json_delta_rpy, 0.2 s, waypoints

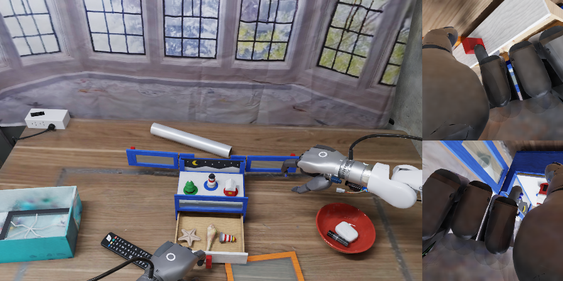R 606 -216 152, 23 34 -91, -80 -47 -37, 34, tips -50 -139 237, -46 -183 236, -17 -140 136, 2 -141 135, 18 -144 125. L 386 40 55, 31 -25 -92, 91 -19 36, 27, tips -59 146 227, -58 181 226, -28 144 137, -6 148 132, 11 151 128. Camera -40 31 918, 72 -2 -69, 0 -100 3

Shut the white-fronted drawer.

{"right": {"position": {"x": 0.0, "y": 0.1, "z": -0.1}, "rotation": {"roll": 0.0, "pitch": 0.0, "yaw": 0.1}, "grip": 0.39, "thumb": {"thumb_x": 0.2, "thumb_y": -0.6, "thumb_z": -0.1}, "index": {"index_x": 0.1, "index_y": 0.2, "index_z": -0.1}}, "left": {"position": {"x": -3.1, "y": 4.7, "z": -7.2}, "rotation": {"roll": -0.3, "pitch": -1.1, "yaw": -1.0}, "grip": 0.31, "thumb": {"thumb_x": 0.2, "thumb_y": 0.4, "thumb_z": -0.1}, "index": {"index_x": 0.2, "index_y": -0.4, "index_z": -0.1}, "middle": {"middle_x": 0.0, "middle_y": -0.1, "middle_z": 0.2}, "little": {"little_x": 0.0, "little_y": 0.1, "little_z": -0.1}}}
